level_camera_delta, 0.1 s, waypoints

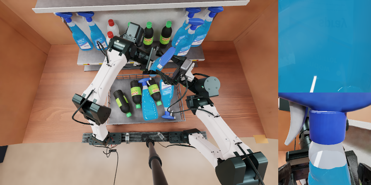R 100 410 257, -82 -21 53, 57 -23 79, 79. L 100 472 285, 87 48 -12, 29 -30 91, 82. Camera 792, -1 95 30, 100 1 0

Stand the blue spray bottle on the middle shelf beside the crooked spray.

R493491507501500501499 L500500500500501500460
